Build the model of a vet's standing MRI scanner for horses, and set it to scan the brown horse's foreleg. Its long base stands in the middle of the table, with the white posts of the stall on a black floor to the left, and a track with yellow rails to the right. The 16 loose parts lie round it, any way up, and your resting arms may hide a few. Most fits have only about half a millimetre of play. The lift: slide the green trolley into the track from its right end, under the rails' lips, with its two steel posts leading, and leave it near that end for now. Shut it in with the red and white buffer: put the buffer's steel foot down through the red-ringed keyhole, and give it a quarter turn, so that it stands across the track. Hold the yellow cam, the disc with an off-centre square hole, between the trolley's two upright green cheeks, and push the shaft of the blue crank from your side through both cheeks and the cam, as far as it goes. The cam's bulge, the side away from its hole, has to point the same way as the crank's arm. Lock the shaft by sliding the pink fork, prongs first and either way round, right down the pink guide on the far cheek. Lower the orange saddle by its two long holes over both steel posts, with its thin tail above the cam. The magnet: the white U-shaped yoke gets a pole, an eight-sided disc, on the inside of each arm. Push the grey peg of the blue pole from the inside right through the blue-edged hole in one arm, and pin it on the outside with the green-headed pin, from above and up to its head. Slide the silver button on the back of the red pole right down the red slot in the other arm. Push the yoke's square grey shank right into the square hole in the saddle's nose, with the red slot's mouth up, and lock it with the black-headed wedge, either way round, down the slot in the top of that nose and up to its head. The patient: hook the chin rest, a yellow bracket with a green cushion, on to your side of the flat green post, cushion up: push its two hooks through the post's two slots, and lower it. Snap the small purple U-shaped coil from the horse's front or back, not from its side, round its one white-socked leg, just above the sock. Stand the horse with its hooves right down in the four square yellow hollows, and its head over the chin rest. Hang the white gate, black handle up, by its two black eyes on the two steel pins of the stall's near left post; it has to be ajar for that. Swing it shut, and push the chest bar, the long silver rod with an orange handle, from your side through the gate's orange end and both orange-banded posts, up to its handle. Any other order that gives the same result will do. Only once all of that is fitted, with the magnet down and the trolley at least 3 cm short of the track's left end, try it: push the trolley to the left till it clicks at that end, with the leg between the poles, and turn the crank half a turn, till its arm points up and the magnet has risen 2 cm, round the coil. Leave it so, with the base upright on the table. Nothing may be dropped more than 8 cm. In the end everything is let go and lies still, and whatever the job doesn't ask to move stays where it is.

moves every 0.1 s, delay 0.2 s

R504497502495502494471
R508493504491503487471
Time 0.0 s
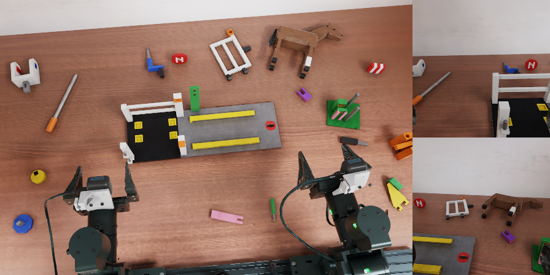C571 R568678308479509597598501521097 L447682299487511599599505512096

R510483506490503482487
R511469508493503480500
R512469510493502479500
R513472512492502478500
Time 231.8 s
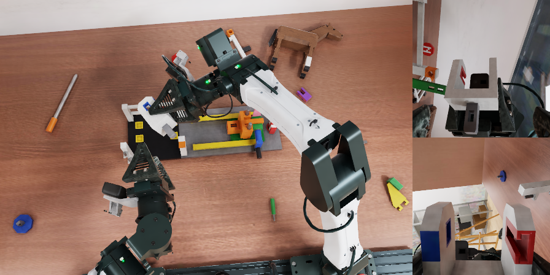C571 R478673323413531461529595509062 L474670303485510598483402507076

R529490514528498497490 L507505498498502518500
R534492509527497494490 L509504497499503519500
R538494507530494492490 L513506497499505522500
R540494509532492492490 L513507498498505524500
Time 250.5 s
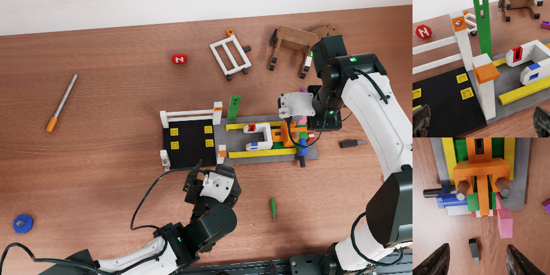C571 R569692329505600503501497600043 L510696303519538591596513475076

R513486473502508513500 L473467517495506505500
R511488473502508514500 L474468513495508504500
R509489473503507514500 L475470509495510504500
R506491474503507514500 L475469502496511502500
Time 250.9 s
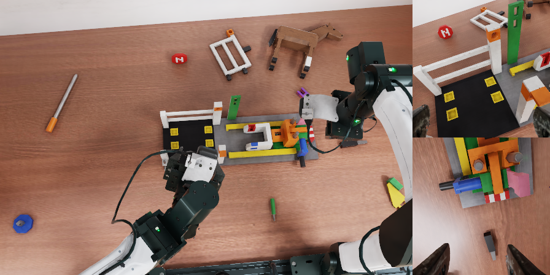C571 R575687323493600505514496599043 L498688308513547588596518476076

R504491474503507514500 L475468496496511501500
R503493475503507514500 L476468493497511501500
R502494476504507514500 L476470488497511501500
R500494477504507514500 L475475483497512501500
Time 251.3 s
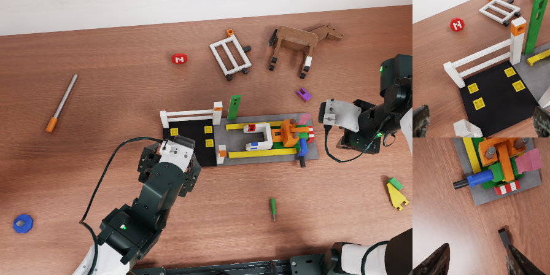C571 R580684316480598509525496597043 L486681308514555582594519471076

R499495478505507514500 L476477481498512501500
R497495480505508514500 L477485480496513502500
R496496481506508514500 L477493478494514503500
R496496482506507514500 L478499478493514504500
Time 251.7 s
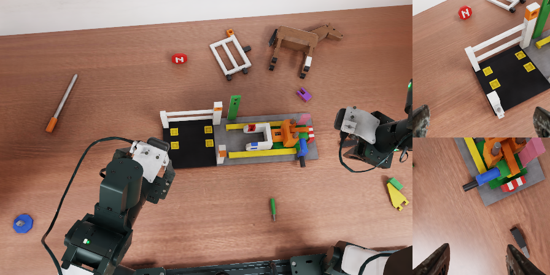C571 R583682310469594515536497593043 L473676302516563576592518466076

R495496483506507514500 L480503481494515502500
R495497485507507513500 L481507484494515500500
R494497486507507513500 L480511485494516498500
R493497489506504509500 L492504492498515498500
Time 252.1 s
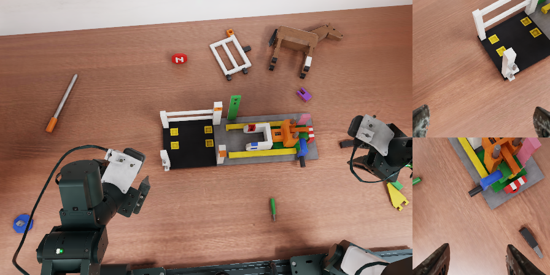C571 R585681306459588523547498588043 L462680294517573566590515460076

R493497490507506510500 L491499491503514493500
R494497488508508512500 L484496486506511488500
R495497489507508511500 L484493488508509488500
R494496490509509512500 L488483495517509489500
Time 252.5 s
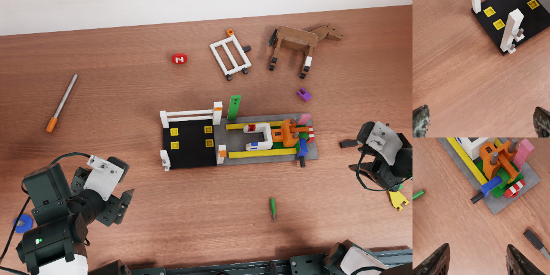C571 R585680303453582532555499584043 L454686288525579556589504455076

R494495490511510514500 L487476498523505489500
R495494490513512515500 L483471501527500492500
R495493493514511513500 L483470504528499495500
R494493495512508510500 L488473505524500498500
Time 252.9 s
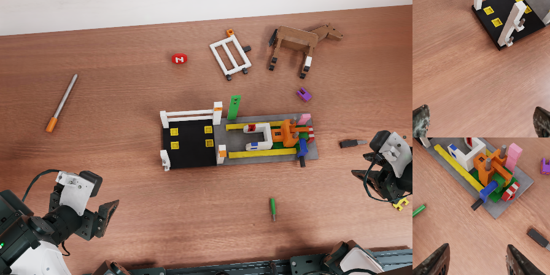C571 R587679300449574544565500576043 L447686283536571561590491457076

R494494496511507508500 L489475506521499501500
R494495497510506507500 L489477505518498502500
R495496497509506507500 L490479504516497501500
R495497497508505506500 L491482503514497500500
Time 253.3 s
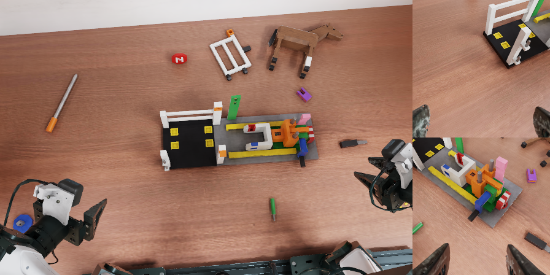C571 R588677298448563557574500568043 L442681283535557574592495460076

R495498497507504505500 L491483503513497500500
R494498497506503504500 L493485503511497501500
R496497497508506505500 L495487503509498501500
R498496496511510507500 L498488503507499501500
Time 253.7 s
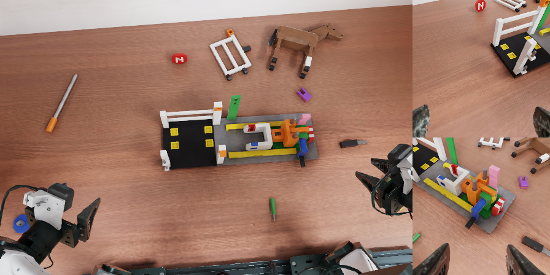C571 R588676298449557564578499563043 L439678283533550580593498463076

R498496496511509507500 L498489502506499501500
R496497498508505505500 L499490502505499500500
R495498499505502502500 L498490502505499500500
R494500499503501501500 L498492502504499500500
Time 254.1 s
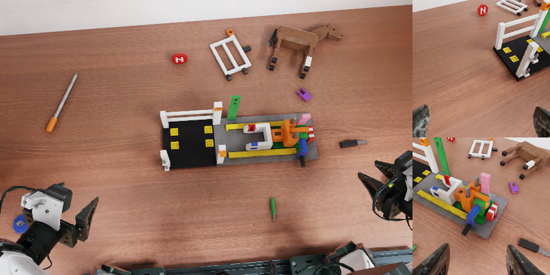C571 R589675297452549572583499556043 L439677283532548582593500464076

R494501498 L499495501
R495502498 L500498501
R495502498
R497502499
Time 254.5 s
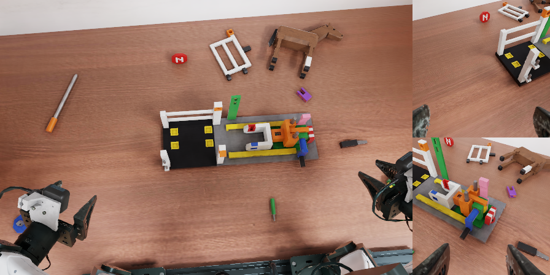C571 R589674297452548574584498555043 L438675284531545584593501464076

R498501500
hold
hold
hold
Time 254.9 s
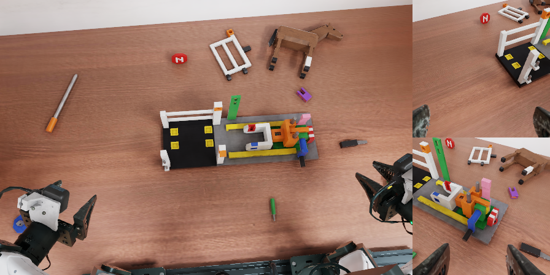C571 R588675296452546575584499555043 L438675284531545584593501464076

hold
L508507501493503496500
L516514502487506492500
L520520501481508490468
L520524499477507490468
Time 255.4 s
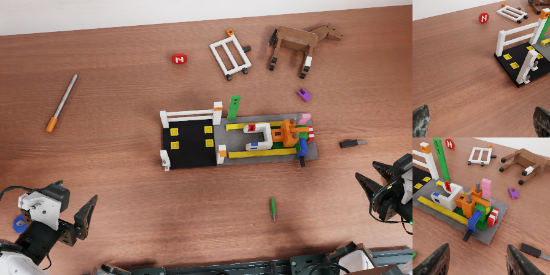C571 R588674296452546575584499554043 L440676284534546582593499463076

L519526497475505491485
L518526495473504492500
L517527494472503493500
L516528493471503495500
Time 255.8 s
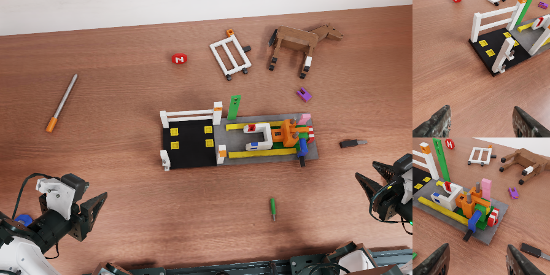C571 R588675296452546575584499554043 L448681285547556568587483455044

L515528492471502498500
L515528491471501501500
L513527490470500503500
L512527489470499505500
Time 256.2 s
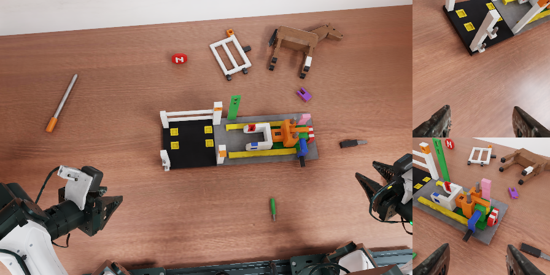C571 R588675296452546575584499554043 L455688284555569548583466455044

L510527489471497508500
L508526490472496511500
L507526489473495514500
L505526490474494517500
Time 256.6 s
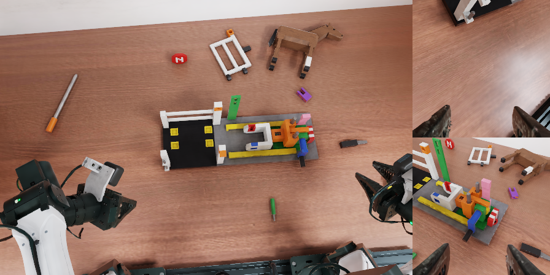C571 R588675296452546575584499554043 L461695281554581525582458461044

L504524491477493520500
L502524492480492522500
L501522495484490525500
L501521496487489527500
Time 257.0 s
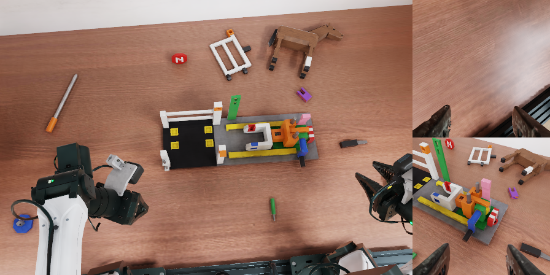C571 R588675296452546575584499554043 L466701278542591505587461470044

L501519498491488529500
L501517500495487530500
L501515504501486529500
L502512507507486529500
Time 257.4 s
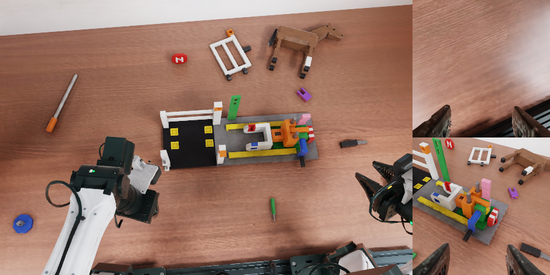C571 R588675296452546575584499554043 L471707277520598494595479475044

L505510510513486527500
L507508513517486525500
L509507516521486521500
L511505518523486517500
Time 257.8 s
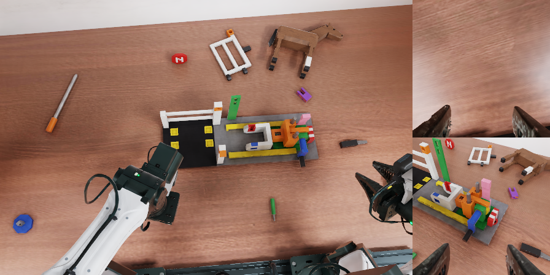C571 R588675296452546575584499554043 L477710278497600500598503480044

L515504519526488513500
L517503519527489510500
L519503519528491507500
L520503519528492505500
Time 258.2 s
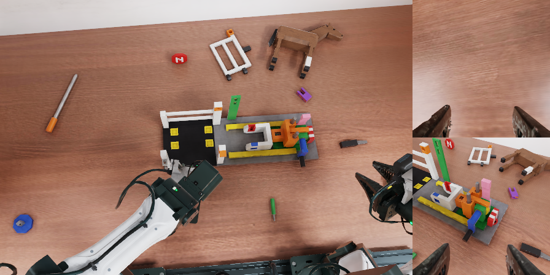C571 R588675296452546575584499554043 L486712282485597521598517489044

L520503519528493502500
L519504518528494501500
L517505519527495500500
L515506519526496500500
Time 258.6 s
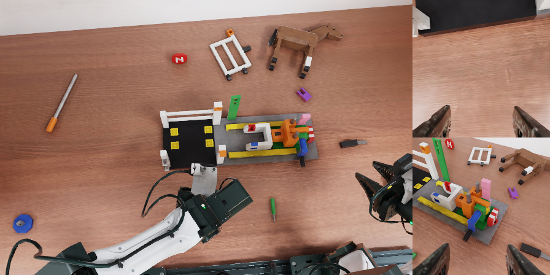C571 R588675296452546575584499554043 L499712289488588545599515497044

L512507523526496501500
L507507523524497503500
L497507517519497506500
L491506516517497508500
